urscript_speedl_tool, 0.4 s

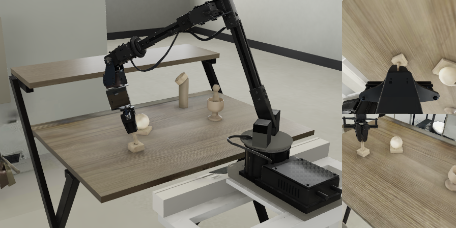R -88 395 998, 28 95 -14, -6 16 99, 8. Camera 454, 0 34 94, 100 -1 0

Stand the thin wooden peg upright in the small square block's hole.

speedl(in_tool([0.010, 0.005, 0.006, 0.00, 0.00, 0.00]), a=5)
rq_move(255)
